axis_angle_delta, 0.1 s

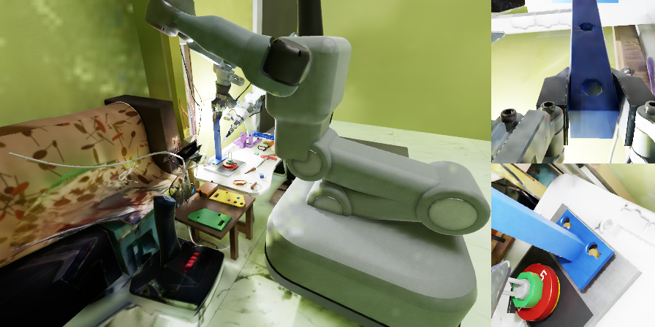R 449 -163 102, 13 81 -57, 63 -52 -59, 101. L 431 -80 229, 28 -2 -96, 4 100 0, 24. Camera -223 800 567, 44 -77 -46, -87 -49 -1

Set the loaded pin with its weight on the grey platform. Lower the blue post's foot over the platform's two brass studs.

right position: 0.0 0.0 0.0; gripper: 10.1
left position: -0.8 0.1 -0.4; rotation: 0.24 0.97 0.00 0.5; gripper: 0.0
